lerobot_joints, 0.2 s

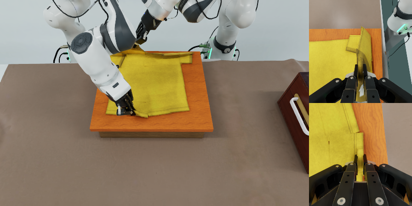R joints 54 10 -32 -115 31 131 -76, 549 -97 137, 4 35 -94, 99 -15 -1, 12. L joints -80 -19 11 -146 -19 160 43, 232 -91 200, 8 -56 -83, -100 -1 -9, 12. Camera 1051 -40 870, -59 3 -80, 4 100 1
{"right_j1.pos": 54.4, "right_j2.pos": 10.3, "right_j3.pos": -32.0, "right_j4.pos": -114.7, "right_j5.pos": 31.3, "right_j6.pos": 131.0, "right_j7.pos": -76.3, "right_grip.pos": 13, "left_j1.pos": -79.7, "left_j2.pos": -18.9, "left_j3.pos": 11.3, "left_j4.pos": -145.9, "left_j5.pos": -18.8, "left_j6.pos": 159.9, "left_j7.pos": 42.7, "left_grip.pos": 14}

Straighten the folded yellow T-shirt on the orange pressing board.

{"right_j1.pos": 53.0, "right_j2.pos": 13.6, "right_j3.pos": -32.0, "right_j4.pos": -110.4, "right_j5.pos": 32.7, "right_j6.pos": 129.3, "right_j7.pos": -77.6, "right_grip.pos": 0, "left_j1.pos": -73.0, "left_j2.pos": -25.7, "left_j3.pos": 1.2, "left_j4.pos": -155.6, "left_j5.pos": -8.9, "left_j6.pos": 171.4, "left_j7.pos": 38.5, "left_grip.pos": 0}
